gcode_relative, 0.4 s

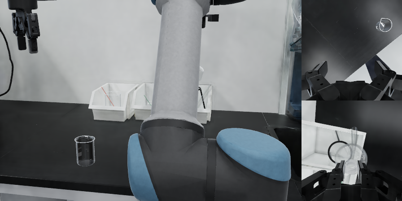R 748 -159 253, -1 0 -100, -99 -15 1, 23. L 340 285 316, 2 0 -100, -67 -74 -1, 85. Camera -535 -212 411, 95 16 -25, 17 -99 0

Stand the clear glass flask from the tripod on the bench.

T1 G91 G1 X-13.3 Y-4.7 Z10.7 A0.0 B0.0 C0.0 S0.3
